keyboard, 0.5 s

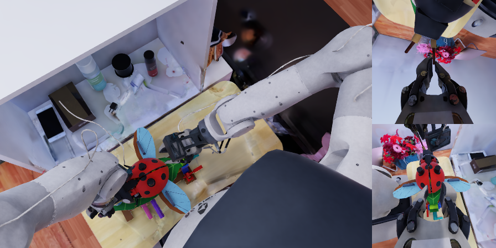R -61 902 178, -79 50 -36, -41 0 91, 27. L -250 928 19, -22 92 -33, 83 0 -55, 3. Camera 1150, 0 95 30, 100 0 0

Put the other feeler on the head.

L> d2 f2 w1 i1 l1 x3
